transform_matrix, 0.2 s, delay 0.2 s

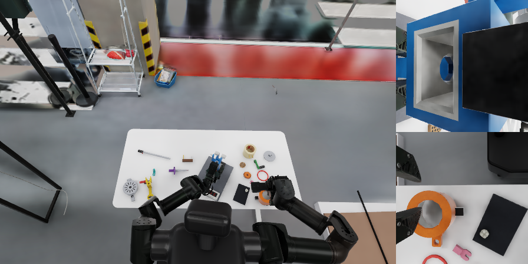R 301 -395 122, -2 -12 -99, 100 1 -2, 42. L 545 -115 51, 78 -39 -49, -44 -90 1, 30. Camera -109 45 1399, 56 -1 -83, 2 -100 2
right matrix: -0.011 1.000 -0.017 0.301 0.993 0.009 -0.116 -0.395 -0.116 -0.018 -0.993 0.122; gripper: 0.042
left matrix: 0.445 -0.440 0.780 0.545 -0.206 -0.898 -0.389 -0.115 0.872 0.012 -0.490 0.051; gripper: 0.030

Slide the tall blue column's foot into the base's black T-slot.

right matrix: -0.011 1.000 -0.016 0.301 0.993 0.009 -0.115 -0.395 -0.115 -0.017 -0.993 0.122
left matrix: 0.444 -0.442 0.779 0.553 -0.217 -0.897 -0.386 -0.118 0.869 0.002 -0.495 0.050
